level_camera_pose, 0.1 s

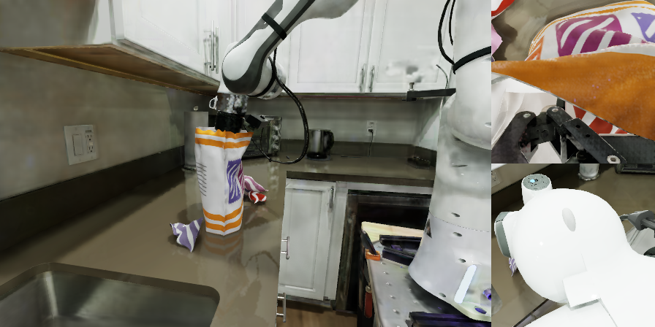R -69 169 682, -16 99 2, -23 -2 -97, 72. Camera 309, 0 21 98, 100 -2 0
R483542421484599502477498403072

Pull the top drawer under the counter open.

R482540421484599502477498403072
